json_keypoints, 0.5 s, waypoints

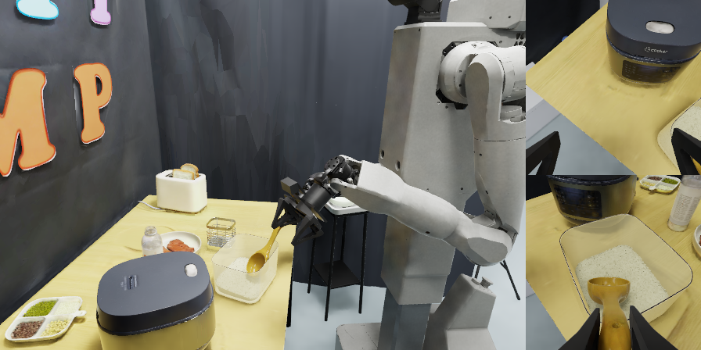R 478 -19 182, 74 52 -42, 58 -82 0, 23. L 494 249 293, 70 32 -64, 42 -91 1, 89. Base. Head 0 56. Camera 596 1006 725, -6 -94 -34, -100 6 0
{"right": {"points": [388.8, -81.9, 232.3, 465.1, -1.5, 181.6, 489.9, -36.6, 181.5]}, "left": {"points": [410.8, 210.6, 370.3, 517.5, 199.7, 293.7, 471.4, 298.7, 293.2]}, "base": [0.0, 0.0, 0.000], "head": [0.000, 0.979]}

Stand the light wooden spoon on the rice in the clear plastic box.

{"right": {"points": [389.3, -79.9, 222.7, 472.4, -8.5, 172.7, 483.9, -24.8, 172.7]}, "left": {"points": [410.7, 211.0, 370.1, 517.5, 199.9, 293.7, 471.5, 299.0, 293.0]}, "base": [0.0, 0.0, -0.001]}
